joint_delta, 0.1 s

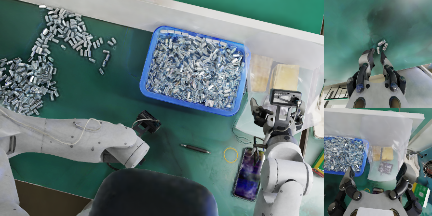R joints -88 -80 93 -127 -77 -3 63, 464 -247 213, 83 11 -54, 13 -99 0, 121. L joints 28 -55 7 -110 17 52 -63, 246 103 21, 0 0 -100, -43 -90 0, 16. Camera 183 -5 1266, 18 4 -98, 24 -97 0

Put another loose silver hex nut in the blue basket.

L519497488509520493494501
